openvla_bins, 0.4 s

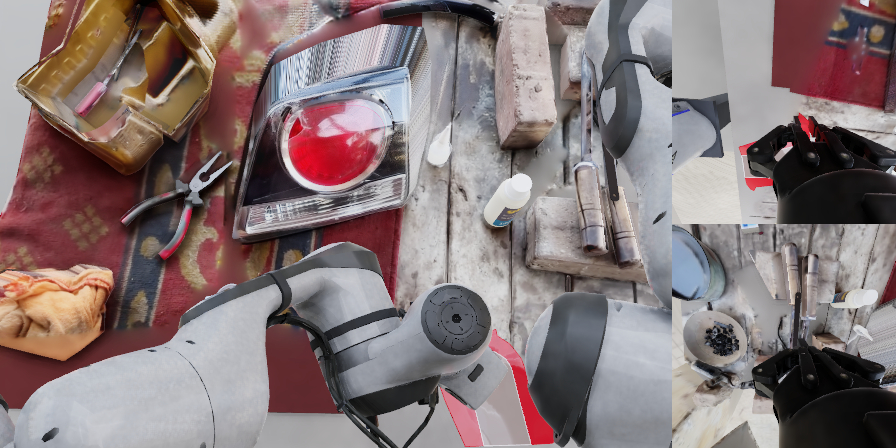R 434 -157 1048, 1 35 94, -100 -1 2, 0. L 114 189 1018, 0 28 96, -4 -96 28, 23. Camera 1148, 0 -32 -95

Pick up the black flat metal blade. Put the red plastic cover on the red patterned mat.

126 137 147 126 127 130 63 129 127 127 129 129 128 1
